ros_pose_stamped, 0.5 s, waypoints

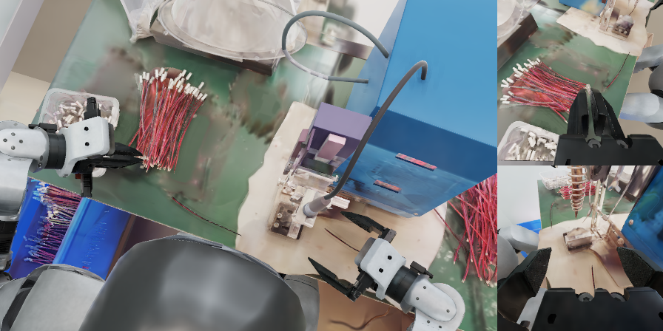R 159 -119 61, 30 86 -40, 94 -33 0, 82. L 186 199 94, 31 -69 -65, -90 -43 3, 4. Camera 100 -7 712, 20 6 -98, 30 -95 0
right_pose: {position: {x: 0.1593, y: -0.1191, z: 0.0610}, orientation: {x: -0.684, y: -0.483, z: -0.445, w: 0.317}}
right_gripper: {position: 0.0822}
left_pose: {position: {x: 0.1855, y: 0.1994, z: 0.0935}, orientation: {x: 0.771, y: -0.480, z: 0.346, w: 0.234}}
left_gripper: {position: 0.0039}

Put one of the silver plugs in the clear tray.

right_pose: {position: {x: 0.1591, y: -0.0870, z: 0.0365}, orientation: {x: -0.640, y: -0.517, z: -0.439, w: 0.362}}
left_pose: {position: {x: 0.1999, y: 0.3272, z: 0.0833}, orientation: {x: 0.863, y: -0.363, z: 0.320, w: 0.145}}
left_gripper: {position: 0.0000}
